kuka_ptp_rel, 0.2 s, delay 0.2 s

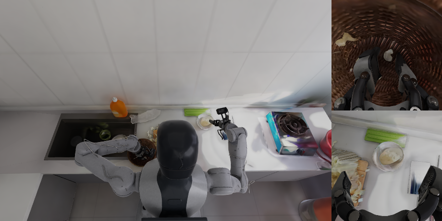R joints -77 -51 112 -124 -38 -3 79, 459 -352 292, 78 20 -59, 24 -97 -2, 121. L joints 2 -31 30 -112 58 -38 -23, 260 199 23, -11 -31 -94, -94 34 0, 24. Camera -147 36 1379, 53 -1 -85, -1 -100 0

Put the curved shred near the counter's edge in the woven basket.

L: PTP_REL {A1 -5.91, A2 1.93, A3 -1.73, A4 -6.48, A5 -9.05, A6 -2.66, A7 -8.38}
L: GRIP(25.3)
